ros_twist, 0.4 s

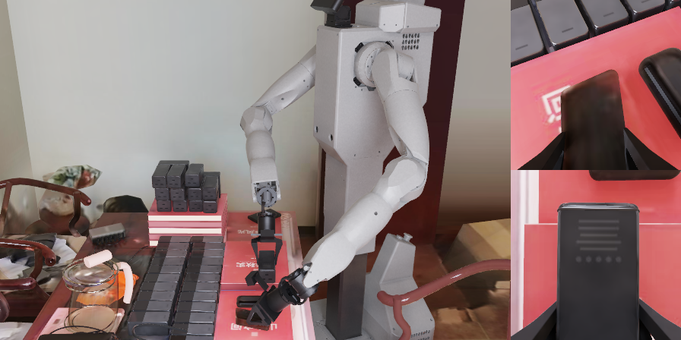R 482 309 110, 15 42 -90, 94 -35 -1, 54. L 606 522 70, 50 -50 -71, -71 -71 0, 44. Camera 1053 1762 996, -32 -88 -34, -94 34 0

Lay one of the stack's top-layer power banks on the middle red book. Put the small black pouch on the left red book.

right_twist: {linear: {x: 0.000, y: 0.002, z: 0.001}, angular: {x: 0.00, y: 0.00, z: 0.00}}
right_gripper: {position: 0.014}
left_twist: {linear: {x: 0.000, y: 0.001, z: 0.000}, angular: {x: 0.00, y: 0.00, z: -0.01}}
left_gripper: {position: 0.002}
